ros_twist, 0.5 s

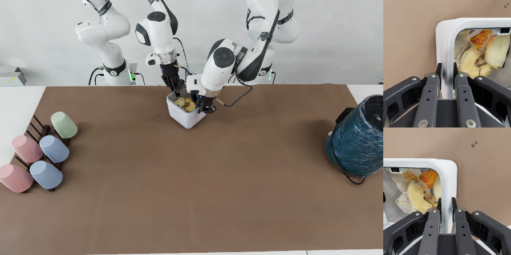R 293 -62 104, 19 18 -96, -68 -68 -26, 17. L 391 37 105, -21 -17 -96, -67 -69 27, 17. Camera 1061 -30 886, -59 3 -81, 3 100 2

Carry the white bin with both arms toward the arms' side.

right_twist: {linear: {x: -0.001, y: -0.001, z: 0.004}, angular: {x: 0.00, y: 0.01, z: 0.00}}
right_gripper: {position: 0.051}
left_twist: {linear: {x: 0.000, y: 0.000, z: 0.005}, angular: {x: 0.01, y: -0.01, z: 0.00}}
left_gripper: {position: 0.051}
